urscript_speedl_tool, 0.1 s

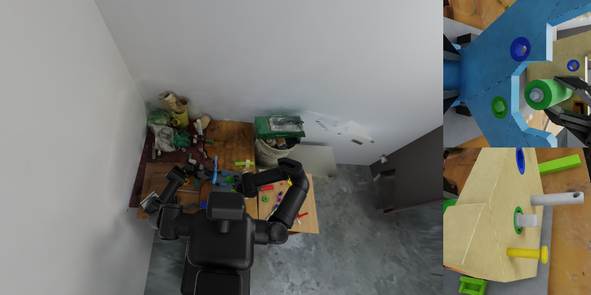R 118 1303 427, -20 83 51, -10 50 -86, 44. L -46 1359 475, 86 50 -9, -11 1 -99, 32. Camera 1424, 2 88 47, 100 -2 0

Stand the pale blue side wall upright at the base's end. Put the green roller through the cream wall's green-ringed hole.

speedl(in_tool([0.000, 0.000, 0.000, 0.00, 0.00, 0.00]), a=5) # right
rq_move(190) # right
speedl(in_tool([0.003, -0.007, 0.048, 0.02, -0.03, 0.00]), a=5) # left
rq_move(220) # left
